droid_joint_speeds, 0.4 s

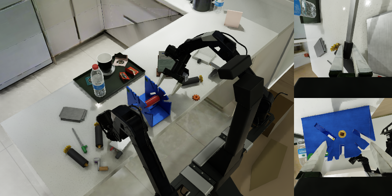R joints 16 138 -103 42 45 117, 405 -83 109, -7 74 -67, -99 5 16, 98. L joints -6 122 -46 -31 -16 80, 434 248 69, 61 -34 -72, -78 -11 -61, 19. Camera -235 649 1148, 48 -45 -75, -69 -73 0

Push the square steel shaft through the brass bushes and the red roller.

[0.00, 0.00, 0.00, 0.00, 0.00, 0.00, 0.00, -0.10, 0.02, 0.01, -0.04, 0.07, -0.07, 0.97]
